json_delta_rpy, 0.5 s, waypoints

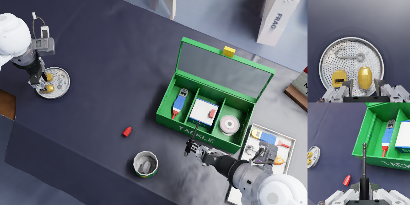R 429 -15 152, 31 71 -63, 30 -71 -64, 15. L 467 496 44, 1 0 -100, -86 -51 -1, 36. Camera 170 -13 1026, 35 15 -92, 38 -92 0

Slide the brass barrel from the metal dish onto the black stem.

{"right": {"position": {"x": 0.1, "y": 0.1, "z": 0.2}, "grip": 0.00}, "left": {"position": {"x": -1.1, "y": -1.2, "z": -23.2}, "rotation": {"roll": 0.0, "pitch": 0.2, "yaw": -0.2}, "grip": 0.39}}
